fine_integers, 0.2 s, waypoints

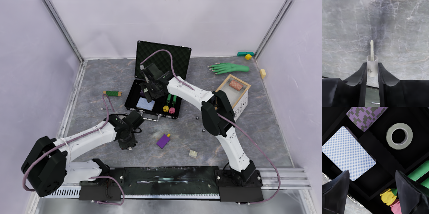R 401 80 76, 43 33 -84, 53 -85 -6, 70. L 141 192 36, 20 10 -98, 30 -95 -4, 15. Camera -112 15 859, 49 3 -87, 1 -100 -3
40147,7998,7627,-27213,-7554,-7787,6969,14117,19158,3596,-30176,-4612,-3234,1464

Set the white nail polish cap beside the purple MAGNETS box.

40026,11157,8158,-25146,-10119,-7868,7042,14503,15023,4557,-30651,-2408,-3821,0
